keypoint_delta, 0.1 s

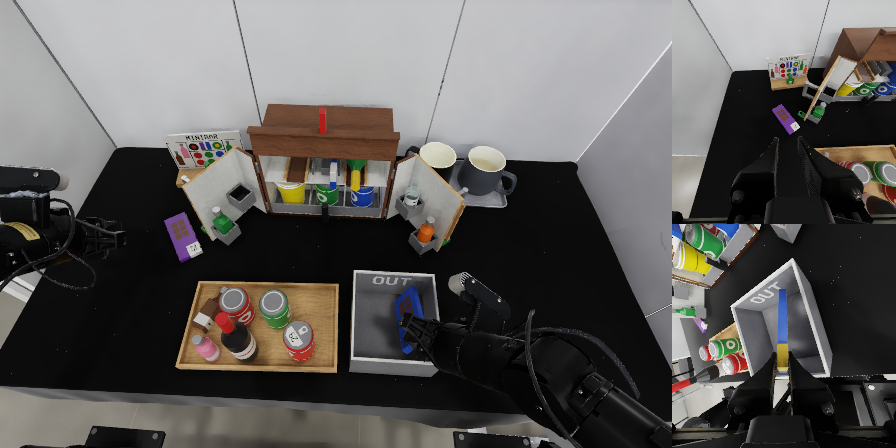R 124 522 155, -34 84 42, 80 49 -33, 12. L -340 416 281, 3 73 68, 100 0 -5, 23. Camera 638, 0 82 57, 100 0 0

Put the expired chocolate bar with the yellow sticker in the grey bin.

R498513506504504498493497502 L500500500505500500496500500
